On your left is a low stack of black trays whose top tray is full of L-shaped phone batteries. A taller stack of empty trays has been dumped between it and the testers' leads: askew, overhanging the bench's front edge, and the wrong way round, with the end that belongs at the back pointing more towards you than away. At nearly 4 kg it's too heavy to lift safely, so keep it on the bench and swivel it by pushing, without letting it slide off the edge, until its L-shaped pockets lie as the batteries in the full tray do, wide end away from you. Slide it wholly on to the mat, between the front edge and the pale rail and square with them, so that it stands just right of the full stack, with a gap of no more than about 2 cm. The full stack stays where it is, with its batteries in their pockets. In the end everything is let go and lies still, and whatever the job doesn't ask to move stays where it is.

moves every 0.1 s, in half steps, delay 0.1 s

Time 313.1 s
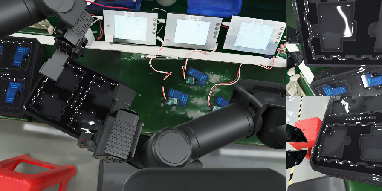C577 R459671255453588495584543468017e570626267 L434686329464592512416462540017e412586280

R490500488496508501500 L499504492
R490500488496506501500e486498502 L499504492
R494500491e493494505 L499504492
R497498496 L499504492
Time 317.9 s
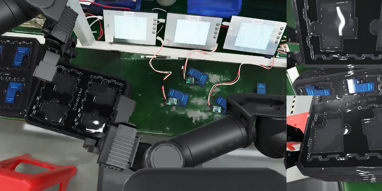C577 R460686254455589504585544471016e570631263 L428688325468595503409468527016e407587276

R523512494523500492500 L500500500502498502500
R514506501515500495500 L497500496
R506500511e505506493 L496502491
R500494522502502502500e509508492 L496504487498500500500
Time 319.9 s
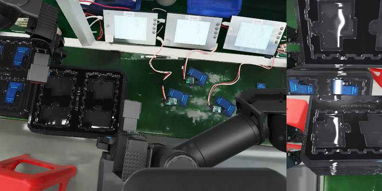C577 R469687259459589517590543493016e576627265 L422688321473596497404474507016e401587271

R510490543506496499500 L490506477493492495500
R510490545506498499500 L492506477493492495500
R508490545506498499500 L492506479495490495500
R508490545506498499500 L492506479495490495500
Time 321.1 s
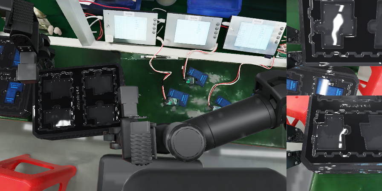C577 R474687264462592511592537511016e582618271 L417687317485598488402484489016e397586266

R510490555510500498500 L493506475495492497500
R511490561510500498500 L493506475495492495500
R509490563512502498500 L493506473493492495500
R507490564512502498500 L493508473493492495500
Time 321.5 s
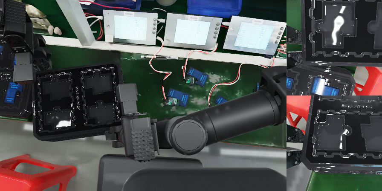C577 R476687265463593509592535517016e583616272 L415687315489599487402487483016e395586264

R506488556510500498500 L495508474495492495500
R504488554510498498500 L495508472495492495500
R504488556510498498500 L495508472495492495500
R504488556510500498500e503490504 L497508472495492497500
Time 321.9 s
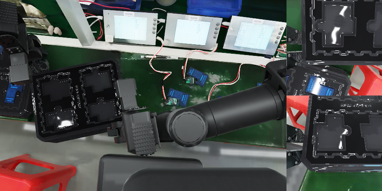C577 R478687268465593509592532523016e583613273 L414687314493599486403490477016e393586262

R504488556510500498500e503492504 L497508472495492497500
R502488555510498498500 L499508470495494495500
R502488557510500498500 L499508470495494495500
R503488560512500498500 L499508470495492495500
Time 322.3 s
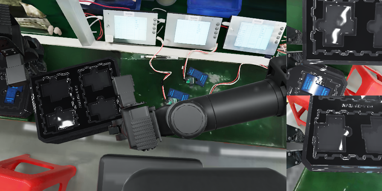C577 R479687269467594507591529529016e583611274 L413686312496599486405492471016e391586259

R503486564512500498500 L501508469495492495500
R502486559510498498500 L501506469495494495500
R500486555510498498500 L503506469495494495500
R500486557510498498500 L503508471495494495500
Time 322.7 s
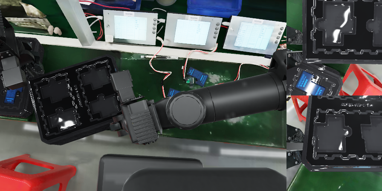C577 R480687272470595507590526535016e582609275 L411686310500599486406495465016e389586256

R500486559512500498500e497492505 L505508471495494495500
R500490543508502499500e500502498 L504506479495496497500
R498494525506502501500 L503506483
R500496520504502501500 L504506487
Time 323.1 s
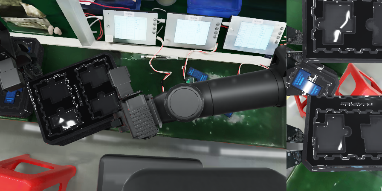C577 R481686275472596507589523538016e582608276 L410686309502599486408497461016e388586254

R501498516 L502506487496500501500
R502500512 L502506489
R503500508502502500500 L501504492
R505502503 L501504492
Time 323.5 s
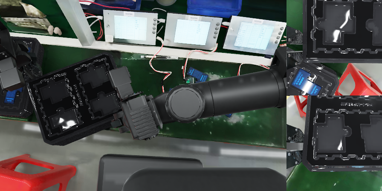C577 R481686275472596507589523539016e582608276 L410686309502599486408496460016e388586254

R504504499 L499504494e499508494
R504504499500500498500 L499504494500500500500e497508494
L501504494
Re501510496 L501502494
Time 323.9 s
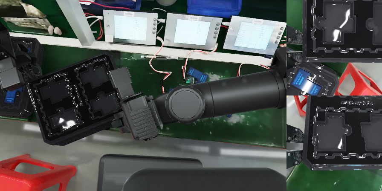C577 R482687275472596508590523538016e582609276 L410687309502599486408497460016e388587254

Re503510493 L501502496
L501502496
L501502494
L501502494
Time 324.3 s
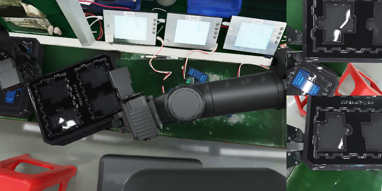C577 R482687275473596507590523539016e582609275 L410687309503599486408497460016e388587253

L501502496
L501502496
L501502496
L501502496
L501502496
L501502496
L501502496
R504506501 L506510497496502503500
R509510503498502502500 L510516498496502503500
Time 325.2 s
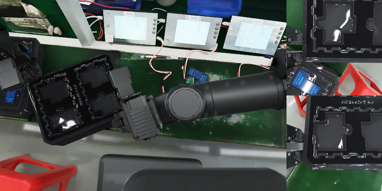C577 R482687275473596508590522539016e582610275 L410687309502599486408496460016e388587253

R504506509 L511514494
R499500514502502502500 L510508488498502500500
R492492522 L511506484
R491486528507504503500 L513506481495504497500
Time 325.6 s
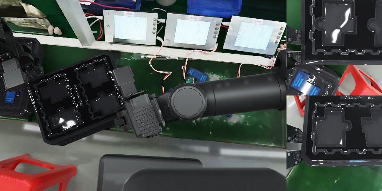C577 R483688276472596507590523538016e584610274 L411688309500599486408495461016e388588255

R490484536507502503500e500500500 L512506477493502495500
R491482542509502503500 L512506476495500495500
R492482544509500503500 L512506474495496495500
R492484546510498500500 L511504472495494495500
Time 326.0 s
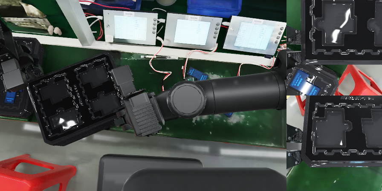C577 R483688276473596506589523540016e583610275 L410688308501599485409495460016e388587254

R493482550510498500500 L511506470495494495500
R493482554510498500500 L509506468495494495500
R493482554510496500500 L509506470495494495500
R493484554512496500500 L510506468495494495500
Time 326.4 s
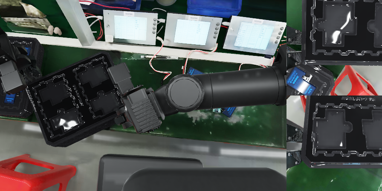C577 R484688278475597505587520545016e582608276 L410688306504599486411497454016e386587250

R493484550512496500500 L511506470497494494500
R493484552512498500500 L510506468495494493500
R492484548510496500500 L511504470495494493500
R490484548510496500500 L513504469497494494500
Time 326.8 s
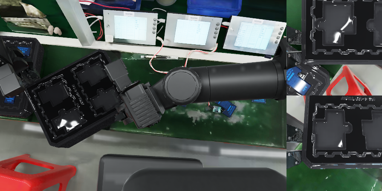C577 R484688281477597506584517551016e580606277 L409688304507599487414499449016e384587247

R491484552512498500500e489492504 L513506469497494496500
R491484552512498500500e491496504 L513506469495494497500
R489484553513498502500 L513504469493494497500
R489482553513498502500 L512504467493494495500
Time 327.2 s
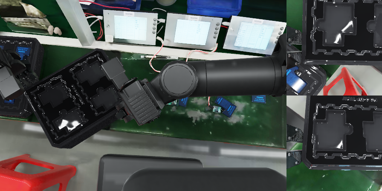C577 R485688282479598506581514557016e578605278 L408687302508599488418500443016e383586243

R489482555514498501500 L513506469495494495500
R487482553514496501500 L515506469495494497500
R500500500500500500500 L500500500500500500500
R500500500500500500500 L500500500500500500500
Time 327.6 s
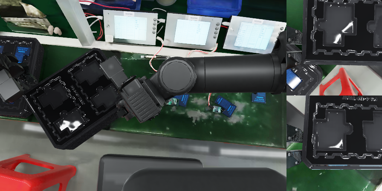C577 R485688284480598507579512560016e578604278 L408687300509599488421500439016e382586240

R499498494
R497498494
R497498494
hold
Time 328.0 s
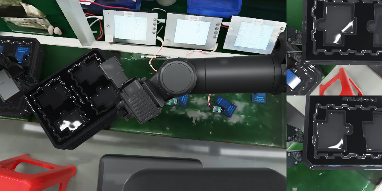C577 R485687284479598507579512560016e578604278 L408688300509599488421500439016e382586240

hold
R499504496 L502504498
R501506496500502498500 L502506500498504498500
R498502502 L507506495
R491496508500502500500 L510504490
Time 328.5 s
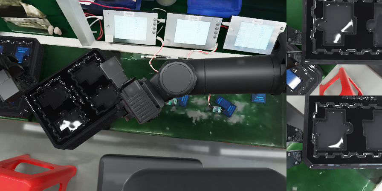C577 R485688284480598508579511560016e578604278 L408688300509599488420500440016e382586241

R490492514502502502500 L514504487500502498500
R489488518505502503500 L518504487497504496500
R486484525507502503500 L519504482495502495500
R485482531507500503500e496502501 L518504478495500495500
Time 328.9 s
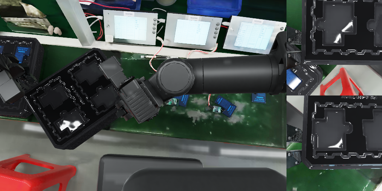C577 R485688284481598507580511559016e577604278 L408688300508599489420500440016e382586240

R486482535509496503500e494500501 L518502474495498495500
R486484537511496504500 L517502473495496495500
R485484539511498504500 L517504473495496495500
R485482543511498504500 L517504473495496495500
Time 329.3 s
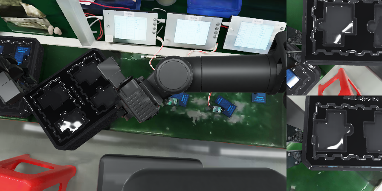C577 R486688285481598507577510564016e576604278 L407688299509599489422500437016e381586238

R484482548513496504500 L519504470495496495500
R484482548513496502500 L519504470495494495500
R485482539513496502500 L518504474497494496500
R485482541513496504500 L519504472495496495500
